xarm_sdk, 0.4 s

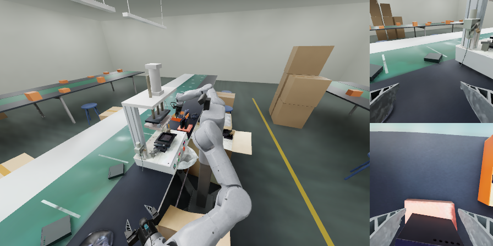R 428 -500 164, 17 -1 -98, 2 -100 2, 67. L 251 511 192, 85 -46 -26, -48 -88 -1, 83. Camera -40 693 857, 26 -81 -52, -95 -30 0
right.set_servo_cartesian([427.8, -500.0, 163.8, 179.1, -10.0, 1.1])
right.set_gripper_position(691)
left.set_servo_cartesian([250.9, 511.4, 192.1, -176.8, -74.8, -31.5])
left.set_gripper_position(850)

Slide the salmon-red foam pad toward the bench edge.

right.set_servo_cartesian([434.0, -501.0, 157.6, 177.8, -8.0, 0.5])
right.set_gripper_position(677)
